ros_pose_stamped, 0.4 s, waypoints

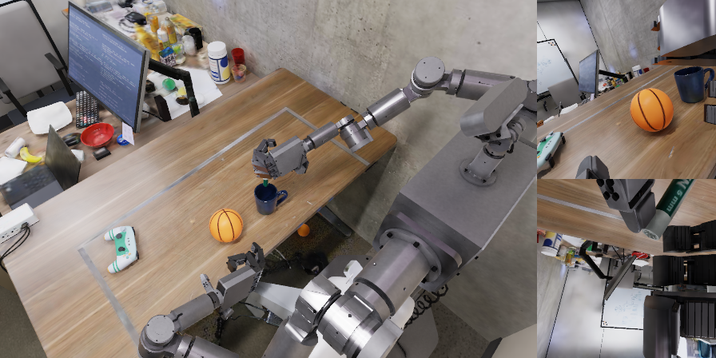R 546 99 228, 91 -10 -41, -24 -92 -31, 11, tips -59 -77 127, -62 -100 125, -32 -97 102, -5 -90 64. L 365 425 150, 93 -1 -36, -1 -100 0, 127, tips -61 48 146, -94 191 126, -72 216 120, -11 105 32. Camera -22 617 1095, 44 -42 -79, -69 -72 0
right_pose: {position: {x: 0.5455, y: 0.0992, z: 0.2281}, orientation: {x: -0.818, y: 0.190, z: -0.539, w: 0.063}}
right_gripper: {position: 0.0107}
right_thumb: {thumb_x: -0.0593, thumb_y: -0.0769, thumb_z: 0.1274}
right_index: {index_x: -0.0622, index_y: -0.1003, index_z: 0.1247}
right_middle: {middle_x: -0.0320, middle_y: -0.0974, middle_z: 0.1022}
right_ring: {ring_x: -0.0055, ring_y: -0.0900, ring_z: 0.0644}
left_pose: {position: {x: 0.3648, y: 0.4255, z: 0.1503}, orientation: {x: 0.824, y: -0.002, z: 0.566, w: 0.003}}
left_gripper: {position: 0.1273}
left_thumb: {thumb_x: -0.0615, thumb_y: 0.0475, thumb_z: 0.1464}
left_index: {index_x: -0.0943, index_y: 0.1912, index_z: 0.1263}
left_middle: {middle_x: -0.0721, middle_y: 0.2164, middle_z: 0.1205}
left_ring: {ring_x: -0.0110, ring_y: 0.1048, ring_z: 0.0321}

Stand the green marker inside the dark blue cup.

right_pose: {position: {x: 0.5202, y: 0.1302, z: 0.1781}, orientation: {x: -0.769, y: 0.093, z: -0.632, w: 0.032}}
right_gripper: {position: 0.0074}
right_thumb: {thumb_x: -0.0597, thumb_y: -0.0762, thumb_z: 0.1281}
right_middle: {middle_x: -0.0320, middle_y: -0.0970, middle_z: 0.1016}
right_ring: {ring_x: -0.0055, ring_y: -0.0899, ring_z: 0.0638}
left_pose: {position: {x: 0.3661, y: 0.4255, z: 0.1523}, orientation: {x: 0.824, y: -0.002, z: 0.566, w: 0.004}}
left_gripper: {position: 0.1279}
left_thumb: {thumb_x: -0.0615, thumb_y: 0.0470, thumb_z: 0.1466}
left_index: {index_x: -0.0948, index_y: 0.1919, index_z: 0.1260}
left_ring: {ring_x: -0.0110, ring_y: 0.1048, ring_z: 0.0322}
